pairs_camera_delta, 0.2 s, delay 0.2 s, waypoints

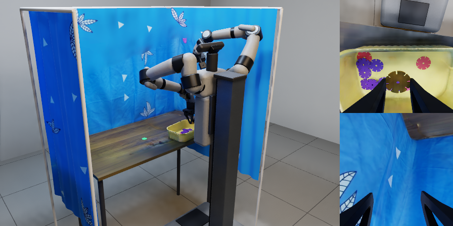R 174 -324 2012, 0 51 86, -92 33 -20, 59. L 143 56 1936, 8 96 28, -67 26 -69, 30. Camera 824, 0 -94 -34

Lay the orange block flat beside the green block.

R: position x=+0 y=+0 z=+1 rotation rx=+0.3 ry=+0.1 rz=+0.0 grip=+1 | L: position x=-1 y=-17 z=-6 rotation rx=-0.2 ry=-0.3 rz=+0.3 grip=-6
